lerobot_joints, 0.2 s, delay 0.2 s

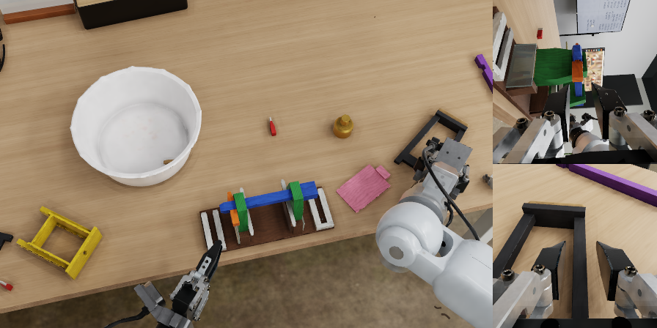R joints -28 48 -20 94 76 -2 83, 604 -423 19, 62 -64 -45, -72 -69 1, 29. L joints 26 -29 50 -112 -147 -15 27, 493 49 97, 76 -65 0, 1 1 100, 22. Camera 181 80 1010, 44 -11 -89, -24 -97 0
{"right_j1.pos": -27.7, "right_j2.pos": 48.4, "right_j3.pos": -19.6, "right_j4.pos": 93.8, "right_j5.pos": 75.5, "right_j6.pos": -1.9, "right_j7.pos": 82.7, "right_grip.pos": 29, "left_j1.pos": 25.9, "left_j2.pos": -28.7, "left_j3.pos": 50.1, "left_j4.pos": -111.6, "left_j5.pos": -147.4, "left_j6.pos": -14.5, "left_j7.pos": 26.6, "left_grip.pos": 22}

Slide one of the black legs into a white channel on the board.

{"right_j1.pos": -28.3, "right_j2.pos": 50.0, "right_j3.pos": -16.5, "right_j4.pos": 90.1, "right_j5.pos": 73.8, "right_j6.pos": -3.2, "right_j7.pos": 79.4, "right_grip.pos": 29, "left_j1.pos": 25.9, "left_j2.pos": -28.7, "left_j3.pos": 50.1, "left_j4.pos": -111.6, "left_j5.pos": -147.4, "left_j6.pos": -14.5, "left_j7.pos": 26.6, "left_grip.pos": 23}
